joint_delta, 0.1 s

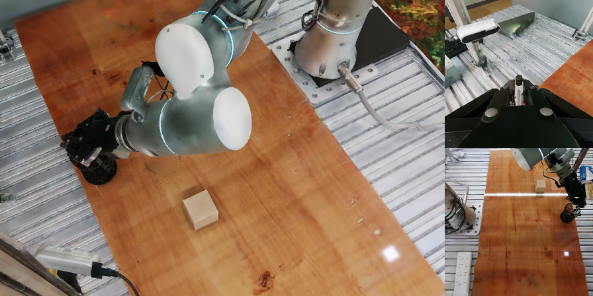R joints 35 -27 -23 127 -97 55 147, 693 13 162, 60 -56 -57, -68 -73 0, 10. Camera 633 544 995, -23 -39 -89, -88 48 2

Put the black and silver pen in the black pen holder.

R500493502500495501509490
